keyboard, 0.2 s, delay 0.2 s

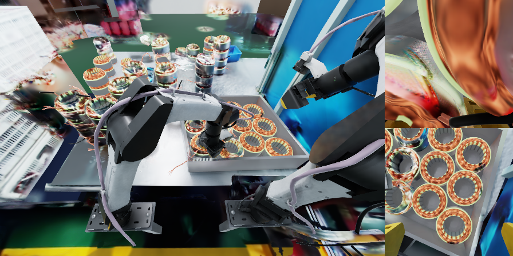R 337 283 359, -22 88 42, 90 1 44, 94. L 76 519 298, 0 100 -5, 62 -4 -79, 25. Camera 567, 1 77 64, 100 -1 0

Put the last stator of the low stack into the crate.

L> d5 r7 s4 l1 z11
